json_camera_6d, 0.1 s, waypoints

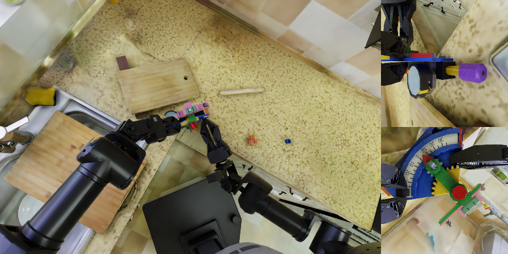R 62 -19 777, -38 -92 12, 76 -39 -52, 14. L -45 -9 732, 54 -12 83, -38 -92 12, 6. Camera 799, 14 -19 -97
{"right": {"position": [0.062, -0.019, 0.777], "rotation": [-0.518, 0.110, -0.848, 0.765, -0.385, -0.517], "gripper": 0.014}, "left": {"position": [-0.045, -0.009, 0.732], "rotation": [-0.752, 0.380, 0.538, -0.381, -0.918, 0.116], "gripper": 0.006}}

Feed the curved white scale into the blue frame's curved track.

{"right": {"position": [0.058, -0.018, 0.778], "rotation": [-0.497, 0.105, -0.861, 0.776, -0.391, -0.495], "gripper": 0.000}, "left": {"position": [-0.044, -0.006, 0.734], "rotation": [-0.751, 0.390, 0.534, -0.385, -0.914, 0.127], "gripper": 0.000}}
